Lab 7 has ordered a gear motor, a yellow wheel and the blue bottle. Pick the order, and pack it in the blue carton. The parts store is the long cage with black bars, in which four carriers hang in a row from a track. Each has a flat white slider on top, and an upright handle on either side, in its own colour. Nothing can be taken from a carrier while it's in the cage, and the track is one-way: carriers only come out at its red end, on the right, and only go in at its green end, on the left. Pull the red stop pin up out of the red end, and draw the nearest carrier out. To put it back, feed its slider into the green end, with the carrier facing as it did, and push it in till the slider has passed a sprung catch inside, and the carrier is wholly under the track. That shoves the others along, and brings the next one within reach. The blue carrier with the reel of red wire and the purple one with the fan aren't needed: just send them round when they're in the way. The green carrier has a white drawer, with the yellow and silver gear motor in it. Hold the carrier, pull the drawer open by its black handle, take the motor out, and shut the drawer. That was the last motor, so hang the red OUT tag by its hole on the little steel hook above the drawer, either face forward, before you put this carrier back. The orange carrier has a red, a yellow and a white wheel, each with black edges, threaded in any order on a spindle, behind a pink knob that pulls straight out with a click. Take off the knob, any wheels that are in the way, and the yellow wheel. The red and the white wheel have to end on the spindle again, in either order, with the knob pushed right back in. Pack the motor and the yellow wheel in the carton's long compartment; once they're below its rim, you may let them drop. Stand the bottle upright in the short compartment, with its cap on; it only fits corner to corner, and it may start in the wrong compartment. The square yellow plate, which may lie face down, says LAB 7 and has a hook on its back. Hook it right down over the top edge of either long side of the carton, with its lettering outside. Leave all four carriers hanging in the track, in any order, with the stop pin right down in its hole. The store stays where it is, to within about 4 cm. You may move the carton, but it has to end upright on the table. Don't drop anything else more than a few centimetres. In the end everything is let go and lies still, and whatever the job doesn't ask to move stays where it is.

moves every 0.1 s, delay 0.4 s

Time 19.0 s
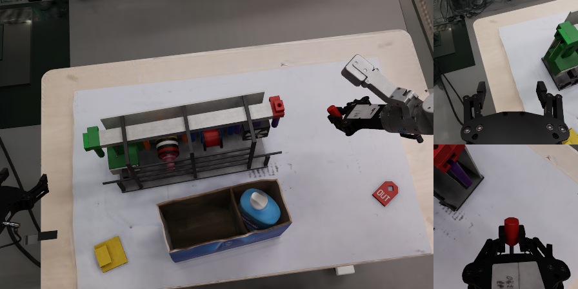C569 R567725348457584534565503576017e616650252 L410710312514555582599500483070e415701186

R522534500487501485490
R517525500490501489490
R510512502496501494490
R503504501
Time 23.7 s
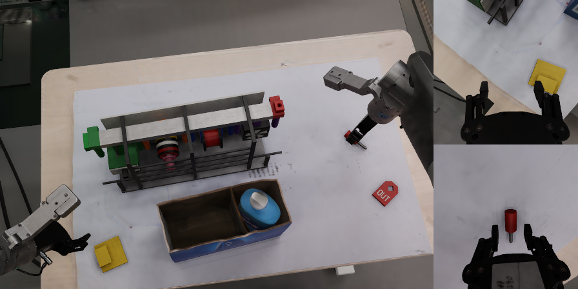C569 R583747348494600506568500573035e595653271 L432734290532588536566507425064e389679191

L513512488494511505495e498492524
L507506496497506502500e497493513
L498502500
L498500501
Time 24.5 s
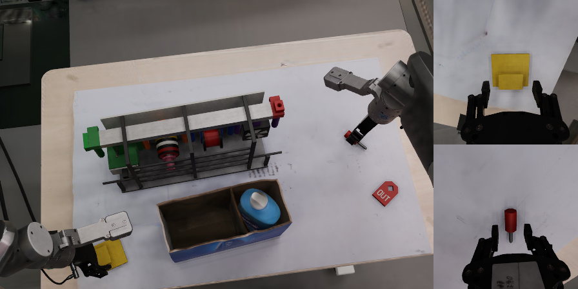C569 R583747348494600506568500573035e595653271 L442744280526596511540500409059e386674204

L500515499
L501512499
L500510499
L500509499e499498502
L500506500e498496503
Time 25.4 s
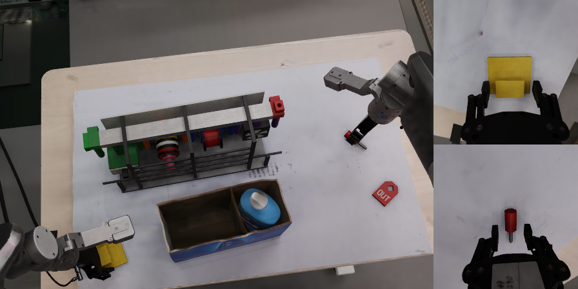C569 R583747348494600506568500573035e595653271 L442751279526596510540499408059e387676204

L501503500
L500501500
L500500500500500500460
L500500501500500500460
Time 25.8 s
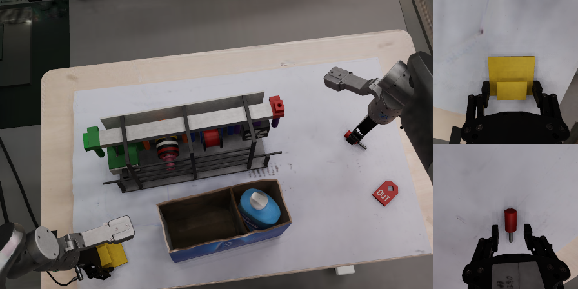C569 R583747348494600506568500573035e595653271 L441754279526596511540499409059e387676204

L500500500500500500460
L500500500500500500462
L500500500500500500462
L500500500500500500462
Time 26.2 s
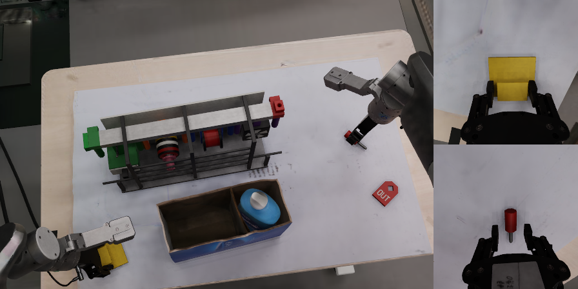C569 R583747348494600506568500573035e595653271 L441754279526596511540499408039e387676204

hold
hold
hold
hold
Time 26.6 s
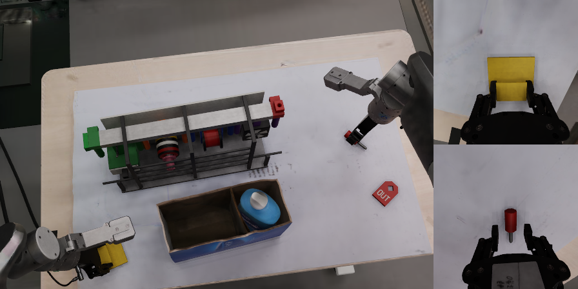C569 R583747348494600506568500573035e596652270 L441754279526596511540499408039e387675205

R495495499500500502500 L501488501
R489490498501499503500 L501476501501500501490
R481481498502499504500 L505462516509507503490
R475475498502499506500 L509454528515514504490
R472473498503498507500 L512453533517517505490
R473473498503498507500 L512456534517517506490
R473473497503498507500 L514458533517517506490
R474472497503498506500 L516458532517517506490e498484519
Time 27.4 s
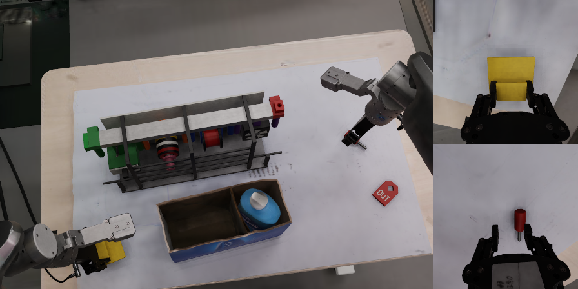C569 R577742346488599506567503574035e599650268 L443741285523596518531510406039e385672207

R473473497503498506500 L517460529517518506490e498483518
R473473498503498507500 L515461529517518507490
R473473497503498507500 L517463526516518508490
R474473497503499506500 L520464524516518508490
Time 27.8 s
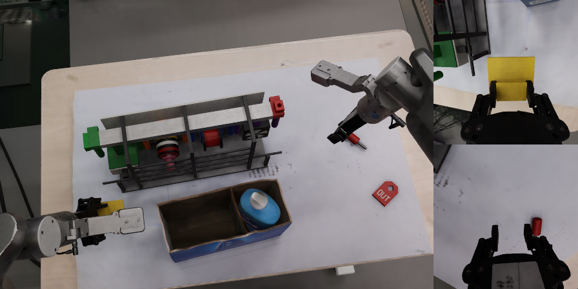C569 R566732343479597509565507575035e604647265 L447724298520592535506534406040e385668213

R472474496503499506500 L522467521516518507490
R471475496503498507500 L522468520515518508490
R471475496502498507500 L522471518514518509490e502487516
R472477496502498507500 L522473516514518509490e502486515
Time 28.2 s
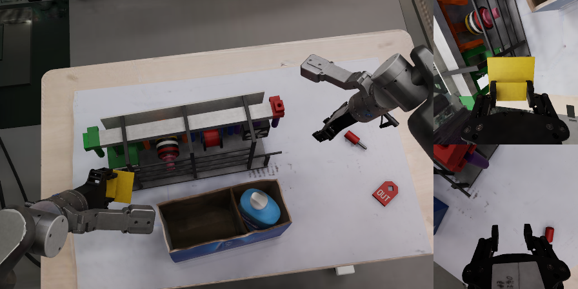C569 R555722341470595511563511577035e607646263 L453709310521584550477554419040e385663220

R471477496503498507500 L520477515515518510490
R471478495503498507500 L520480513514518510490
R469479494503498508500 L521483510513517511490
R469480494503498508500 L520484510513517511490
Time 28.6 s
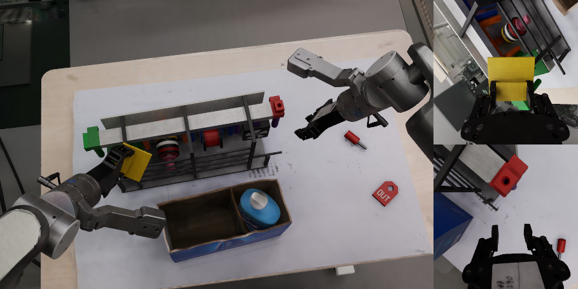C569 R544712339461591513560515579035e608646262 L461698317525576561449563441040e386660226

R469481494503498507500e500496501 L521489508513517512490
R469482494503498507500e499495502 L519492507513516513490
R469483495503498507500 L520495504512516513490
R468484494503498508500 L518497505512516513490
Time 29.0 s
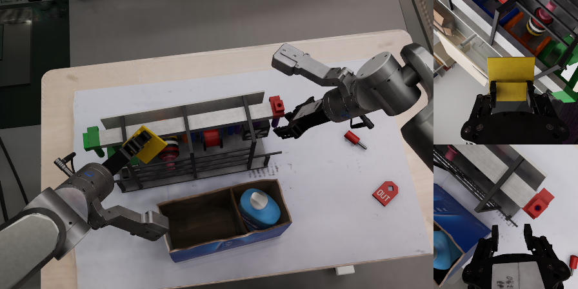C569 R531704336451586515556518581035e609646261 L469690322529568568427562470040e387657230

R466484493503497508500 L517501504512516514490
R466485493502497508500 L516504504512515515490
R465485494503498508500 L516507503512514515490
R465486494503498508500 L515510502512514515490
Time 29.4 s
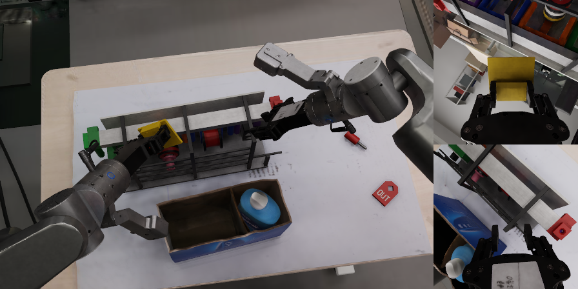C569 R519697333442580517553521582035e608647262 L477688325533561572412547500040e389656234

R465486492503497508500e494500506 L514512501512514515490
R466486493503498508500e494499506 L513513501512514516490
R474489494502498506500 L511511500509511513490
R479491495501498504500 L509508500506508509490
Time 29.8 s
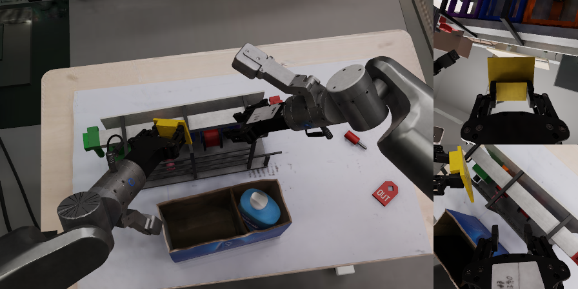C569 R505692330433572517548524585035e606650263 L482690327535555576406523526040e391655237

R489495498 L505503500503504504490
R495496499 L502501500
R499498501
R499498501
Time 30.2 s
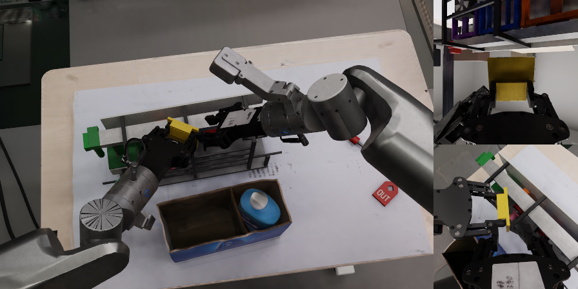C569 R495688327426566517544526586035e604650265 L487694328537552577410500543039e392655239

R499498501
R499498501
R499497501
R499498501
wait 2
R494505502
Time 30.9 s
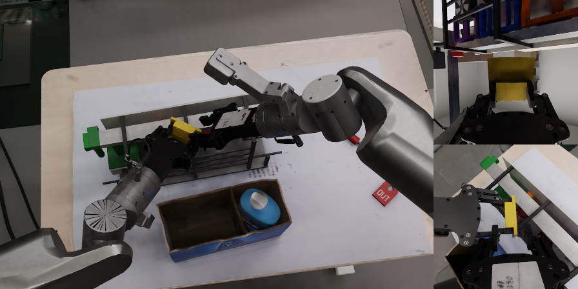C569 R494687327426565517543526586035e603651266 L487694328537552577410499544039e392655239

R489509504500500501500
R489511503
R492511502499499500495
R493509501499499500495
R494508501
R497505500
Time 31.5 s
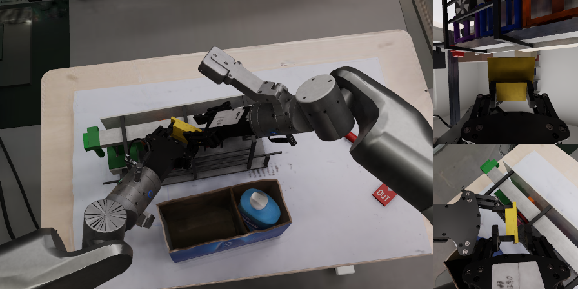C569 R490689328425564517542527586035e601652267 L487694328537552577410500544039e392655239

R497505500500500500495
R496507501500500499495
R495508501
R496506500
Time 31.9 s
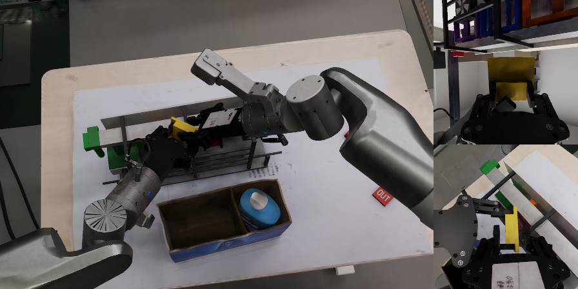C569 R488691329425564516542527587031e599653268 L487694328537552577410500544039e392655239

R498504500
R500503500
R500503499499500500473
R500502499499500500473
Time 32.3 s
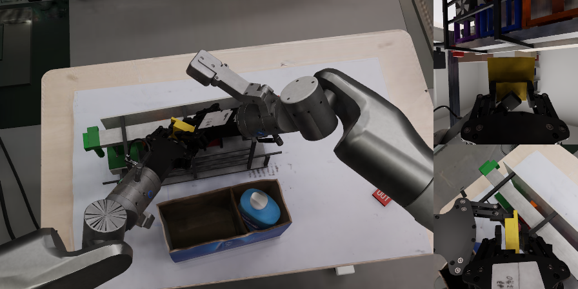C569 R486693329425564516542527587027e597654269 L487694328537552577410500544039e392655239

R500502499500500500484e501496500
R500502499500500500484
R501502499500500499484
R501502499
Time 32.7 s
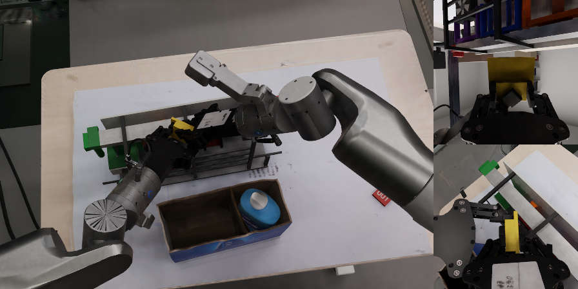C569 R486693329425564516542527587017e597654269 L487694328537552577410500544039e392655239

R501502499
R501502499
R501502499
R501502499
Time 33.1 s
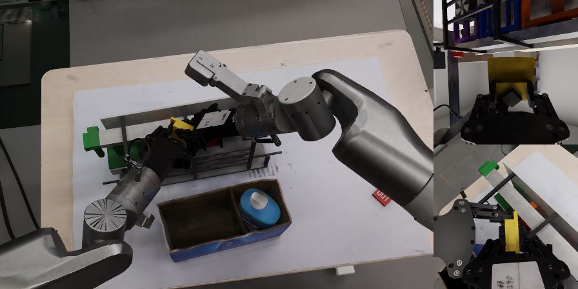C569 R486693329425564516542527587017e597653269 L487695328537552577410500544039e392655239

R500502499
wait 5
L500500500500500500516
L500500500500500500516
L500500500500500500513
R500498500
R500498500
R499498500
R499498500
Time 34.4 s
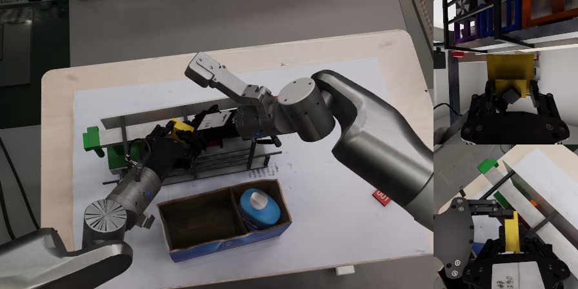C569 R486694329425565516542527586017e597653269 L487694328537552577410500544053e392655239

R500498500 L496496493
R500498500 L492491487
R500498501 L491491479496498494500
R500498501 L491494474491497488500
R500498501 L494502476488496484481
R500498501 L498507481487494481481
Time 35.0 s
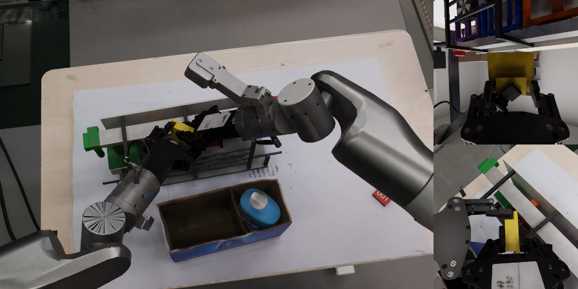C569 R486694329425565516542527587017e597653269 L486693325537552577410500544053e390654237

R501499495502495500490 L499510483486494480485
R502500489504490500490 L499510483485494481495
R504502481508485499490 L497508486485493481500
R505503475510480499490 L498505488486493480500
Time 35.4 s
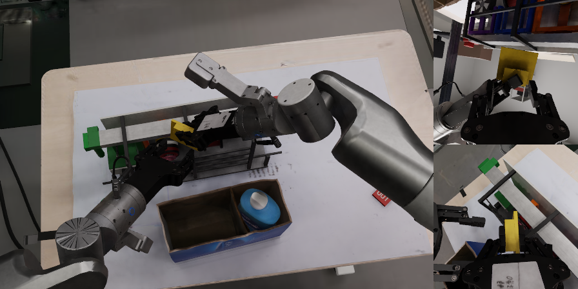C569 R486694329425565516542527587017e598652269 L485692316545553572411527536038e386654229

R506504472510478498490 L495503492487491481500
R506504473511478498490 L494502493487491482500
R505505472511478499490 L494499495487491481500
R506508472511478498490 L492498498486490481500
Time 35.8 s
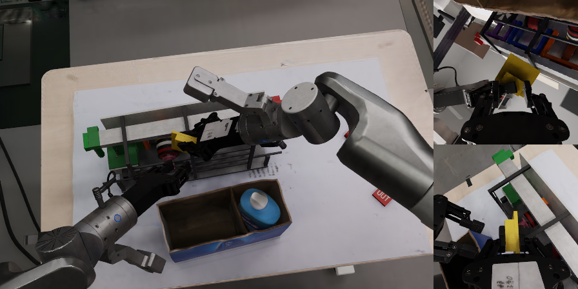C569 R487695321423564505521518596017e600650268 L485694310555551566422559519034e383656222

R505519478508483498490 L490497500486489482500
R503527484505488499490 L489496502487489483500
R502528491502494499490e498515499 L488496503487489483500e498504487
R500523497e498515499 L487496504486489483500e498505488
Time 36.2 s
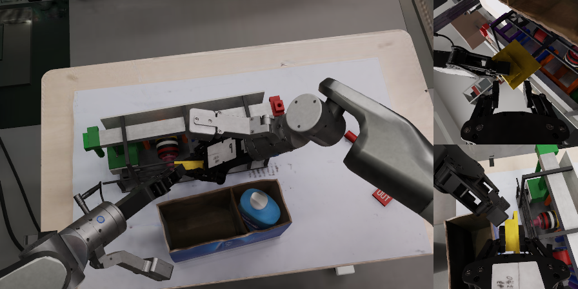C569 R490698309425566491489501599017e602648267 L483693308561547564442581496034e381657216

R498510500 L486497506486488483500
L485497507486488483500
R499498501 L485497507486488483500
R499498501 L483496509486488484500
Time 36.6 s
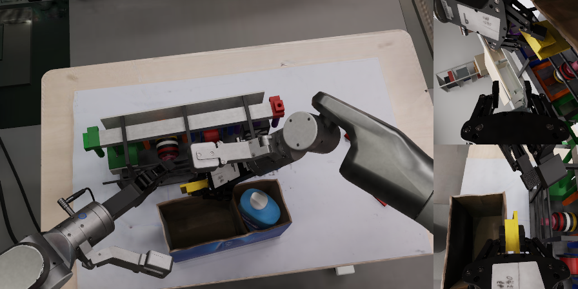C569 R491709305428567486478497598017e602650267 L479691309563543565468590472034e380657211

R500498501 L483496509485488484500
R500498501 L482496510485488484500
R499498501 L483496510485488485500
L483497510485488485500
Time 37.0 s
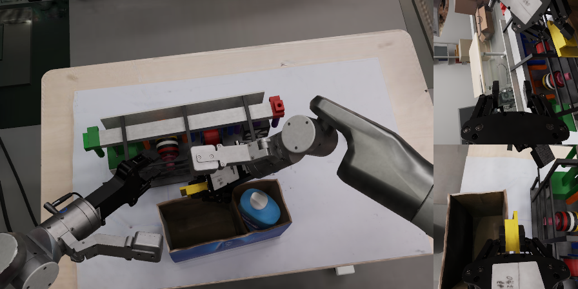C569 R491710305427567486478497598017e601652267 L474689311562540568499587450034e379657208

L484496509485489484500
L483497509485489484500
L483496509485489484500
L484497509484489485500
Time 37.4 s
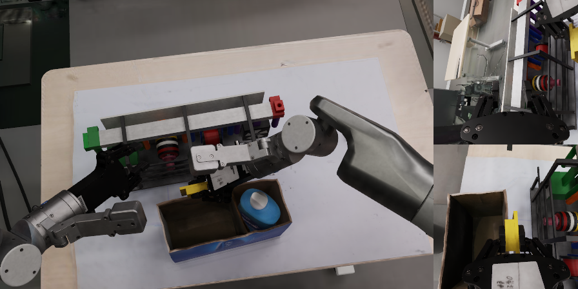C569 R491710305427567486478497598017e601652267 L468686315560540569528570435034e379656206

L485497509484489485500
L486496509484490484500
L486496509484490484500
L486496509484490484500
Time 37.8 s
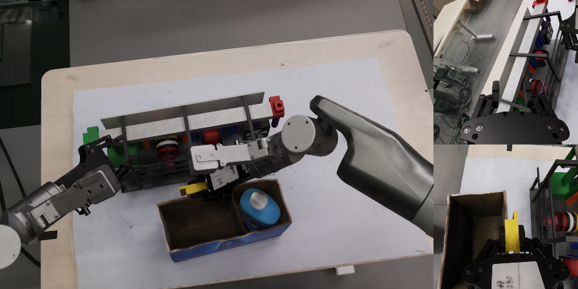C569 R491709305427567486478497598017e601652267 L462685318559541569554544428034e379656206

L489497507488492487500e502508500
L491499506492494491500e502508500
L496500502495497495500
L498501501
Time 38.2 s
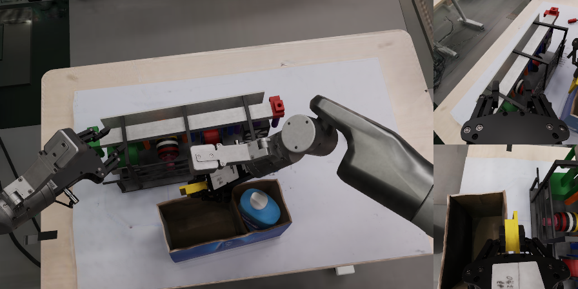C569 R491709305427567486478497598017e601652267 L457683321560542568571511431034e379657206

hold
hold
R500500496
R500501493500500501490
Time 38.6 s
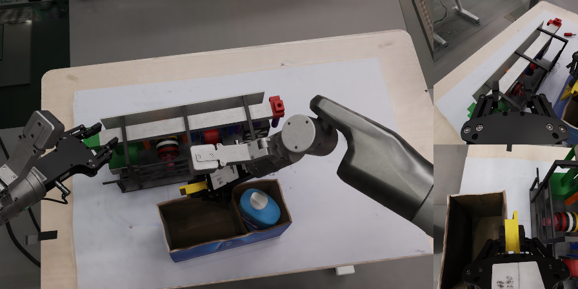C569 R490709305427567486478497598017e601652267 L455682322560542568575500434034e379659206

R501501495
R501501497
R500505499
R500509499
R501513499
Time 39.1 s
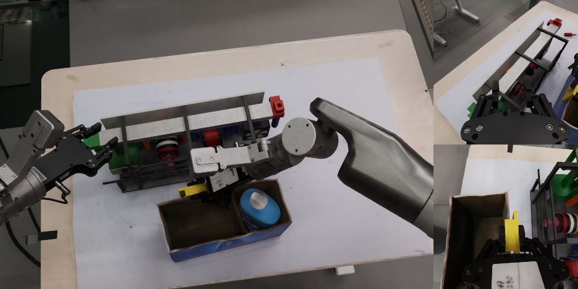C569 R491709303427567486478496597017e602652266 L455682322560542568575500434034e379659206

R501513498
R501510498
R500509499
R500509499
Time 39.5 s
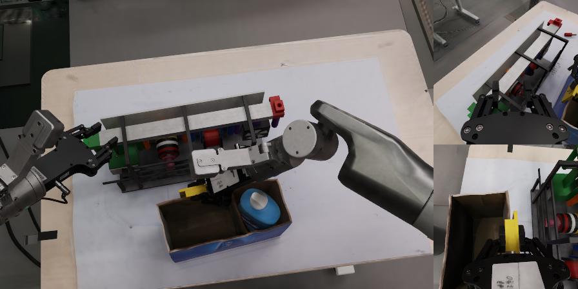C569 R490711303426566486478496597017e602653266 L455682322560542568575500434034e380659206

R501510498
R501510498
R501508499
R501505499
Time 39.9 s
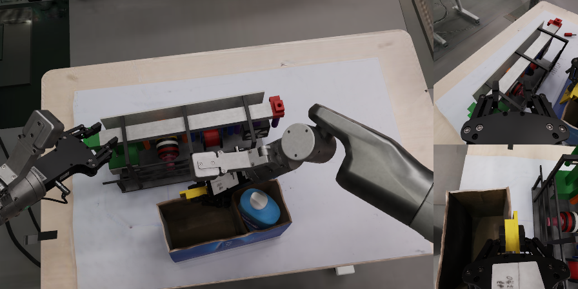C569 R490714303426566486478496598017e602654266 L455682322560542568575500434034e380659206

R501503499
R500503498
R500503498
R500502499
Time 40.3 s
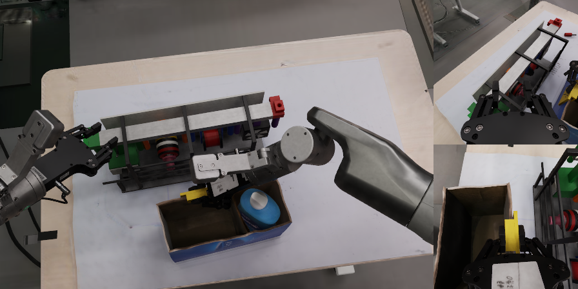C569 R490716304426566486478496598017e601655266 L455682322560542568575500434034e380659206

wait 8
R500500500500500500516
R500500500500500500516
R500500500500500500513
hold
hold
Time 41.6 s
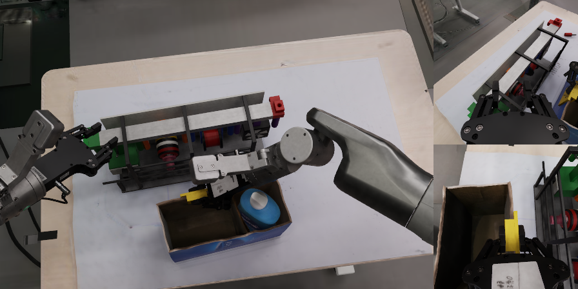C569 R490717303427566486478496598018e601655266 L455682322560542568575500434034e380659206

hold
hold
R506495501
R512489502
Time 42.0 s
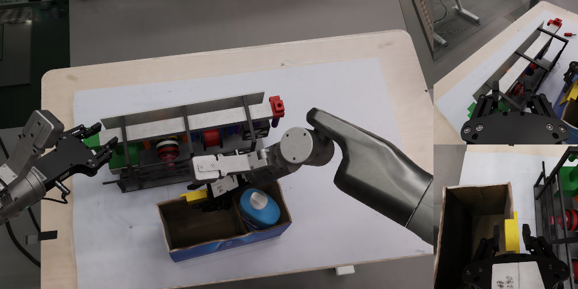C569 R490717303427566486478496598031e602654265 L455682322560542568575500434034e380659206

R521478501500502503500
R526468499500504507500
R532467500499509512500
R534468500499513516500
R537483509499516515500
R538495519499518513500
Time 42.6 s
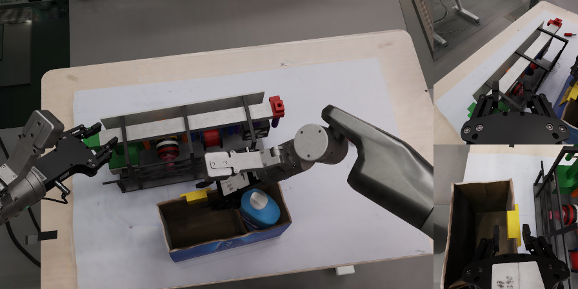C569 R498710303423563487481497598031e608652260 L455682322560542568575500434034e380659206

R538507528500519511500
R539514534500519509500
R536520536500518507500e502512489
R535524537500517506500e499515494
